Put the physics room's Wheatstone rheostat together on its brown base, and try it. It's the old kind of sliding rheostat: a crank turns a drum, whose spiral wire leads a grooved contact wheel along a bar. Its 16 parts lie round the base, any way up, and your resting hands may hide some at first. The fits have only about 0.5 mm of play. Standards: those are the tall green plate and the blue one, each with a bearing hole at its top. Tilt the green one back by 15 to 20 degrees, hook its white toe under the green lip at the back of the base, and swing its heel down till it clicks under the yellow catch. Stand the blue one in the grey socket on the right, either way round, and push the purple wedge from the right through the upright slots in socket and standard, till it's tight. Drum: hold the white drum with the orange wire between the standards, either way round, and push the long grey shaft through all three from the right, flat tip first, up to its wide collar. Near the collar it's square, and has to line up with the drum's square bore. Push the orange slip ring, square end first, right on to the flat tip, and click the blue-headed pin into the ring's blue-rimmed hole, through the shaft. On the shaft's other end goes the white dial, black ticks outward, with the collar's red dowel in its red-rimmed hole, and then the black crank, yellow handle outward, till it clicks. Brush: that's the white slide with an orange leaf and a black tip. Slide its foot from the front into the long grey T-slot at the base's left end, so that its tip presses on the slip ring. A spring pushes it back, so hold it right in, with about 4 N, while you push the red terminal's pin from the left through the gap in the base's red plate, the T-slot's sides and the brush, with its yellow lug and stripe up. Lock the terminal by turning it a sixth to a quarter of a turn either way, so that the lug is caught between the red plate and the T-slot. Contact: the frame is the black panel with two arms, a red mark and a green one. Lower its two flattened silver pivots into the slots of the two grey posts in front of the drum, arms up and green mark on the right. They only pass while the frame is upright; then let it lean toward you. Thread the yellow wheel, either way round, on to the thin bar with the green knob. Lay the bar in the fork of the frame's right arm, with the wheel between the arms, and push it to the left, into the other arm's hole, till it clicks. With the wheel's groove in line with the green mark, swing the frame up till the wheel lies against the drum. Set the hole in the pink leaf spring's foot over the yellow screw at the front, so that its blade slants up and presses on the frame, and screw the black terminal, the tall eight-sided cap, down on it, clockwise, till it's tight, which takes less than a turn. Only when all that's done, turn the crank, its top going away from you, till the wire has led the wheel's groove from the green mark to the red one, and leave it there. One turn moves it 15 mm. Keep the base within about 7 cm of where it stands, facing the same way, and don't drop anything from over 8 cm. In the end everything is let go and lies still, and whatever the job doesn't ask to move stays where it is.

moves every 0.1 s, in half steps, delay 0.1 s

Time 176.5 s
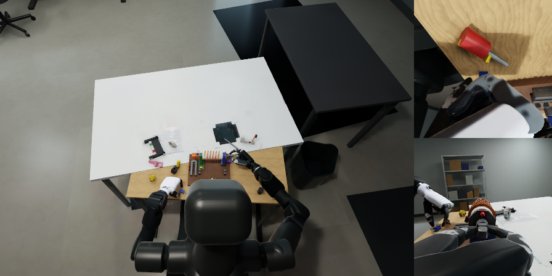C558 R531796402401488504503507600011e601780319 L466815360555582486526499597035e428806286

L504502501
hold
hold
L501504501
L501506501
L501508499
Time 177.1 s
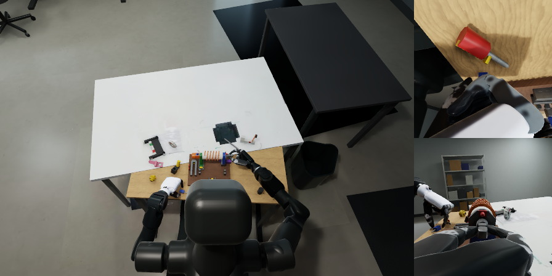C558 R531796402401488504503507600011e601780319 L467815360556582486526499597035e428807285

L501510499
L500510500
L500510500
L501510499
L501510499
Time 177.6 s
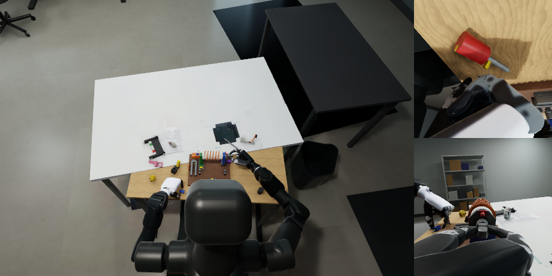C558 R531796402401488504503507600011e601780319 L467817360556582486526499597035e428807284

L500500500
L500500500500500500500
hold
hold
L501500499497500500500
L501498496
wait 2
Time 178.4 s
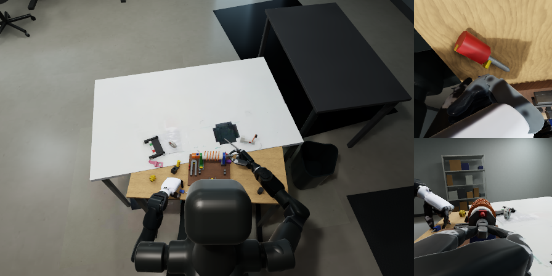C558 R531796402401488504503507600011e601780319 L467817360555582486526498596035e428807284

hold
hold
hold
L500500500497500500468
L500500500497500500468
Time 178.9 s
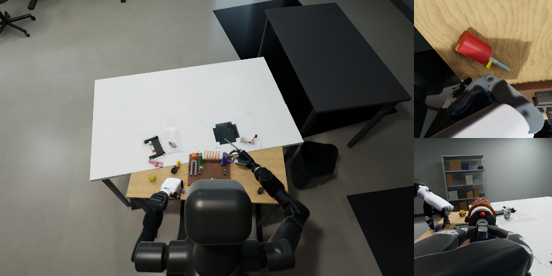C558 R531796402401488504503507600011e601780319 L467817360555582485527500596014e428807284

L500498503500500500490
L500498503500500500492
L500498503500500500492
L500498503500500500492
L500482500
L500466500
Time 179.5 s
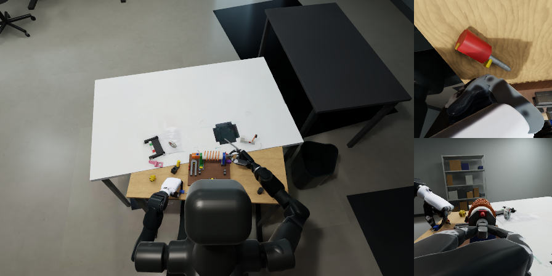C558 R531796402401488504503507600011e601780319 L467817360555582484526500596013e428807285

L500454506
L499450507
L500466506
L500482506
L499496501
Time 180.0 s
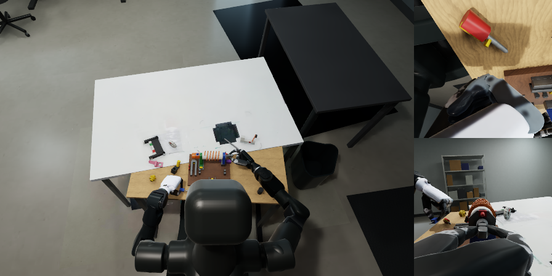C558 R531796402401488504503507600011e601780319 L467809360555582484527500596013e428805290

hold
hold
L506490511510508507492
L512482525519518515492
L516474535527524521492
L515472539529522522492
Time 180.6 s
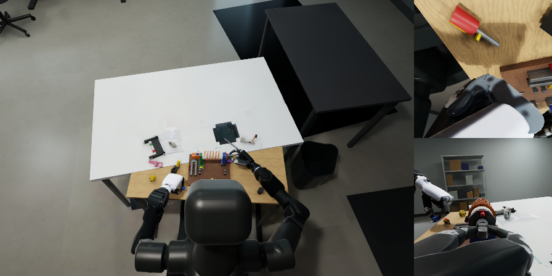C558 R531796402401488504503507600011e601780319 L469807362550586487534495594013e427804293

L514474538527522521492
L515474536527524521492e461472535
L514474538527522521492e457468536
L508474538527522523492
L509474539529522522492
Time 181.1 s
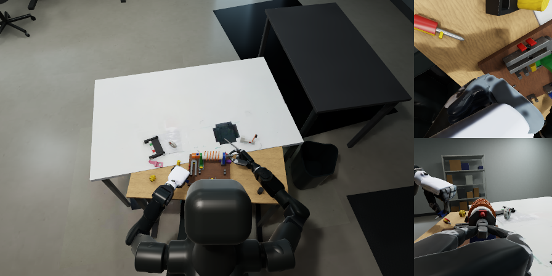C558 R531796402401488504503507600011e601780319 L474801370534594499553481583013e422800300

L512474539529524522492
L514474538529524522492
L512474536529522522492
L512474536527522521492e468460539
L514476538526522522492e463452542
